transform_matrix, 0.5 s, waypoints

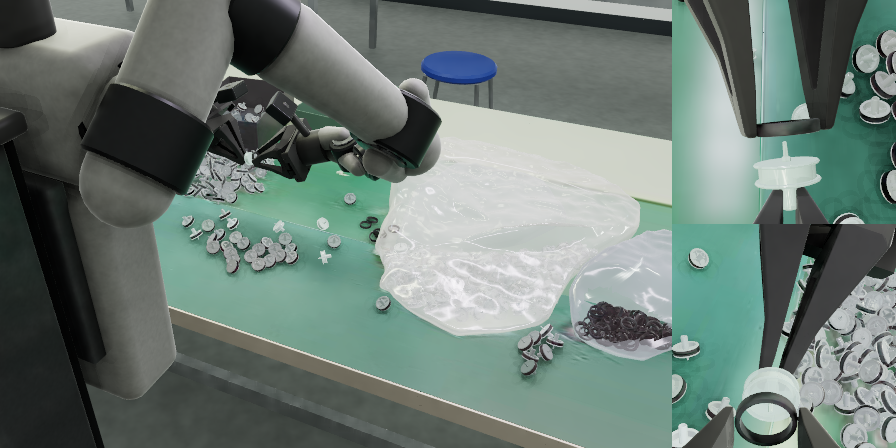R 460 47 137, -7 93 -35, 96 16 22, 24. L 459 89 128, -1 -74 -67, -100 2 -1, 5. Camera -441 -506 692, 76 34 -55, 41 -91 0
right matrix: -0.263 0.962 -0.069 0.460 0.325 0.155 0.933 0.047 0.909 0.223 -0.353 0.137; gripper: 0.024
left matrix: -0.020 -1.000 -0.012 0.459 -0.673 0.023 -0.740 0.089 0.740 -0.007 -0.673 0.128; gripper: 0.005

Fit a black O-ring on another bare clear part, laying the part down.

right matrix: -0.260 0.963 -0.066 0.459 0.322 0.151 0.935 0.054 0.910 0.222 -0.349 0.135; gripper: 0.014
left matrix: -0.021 -1.000 -0.013 0.458 -0.672 0.024 -0.740 0.088 0.740 -0.007 -0.672 0.129; gripper: 0.000
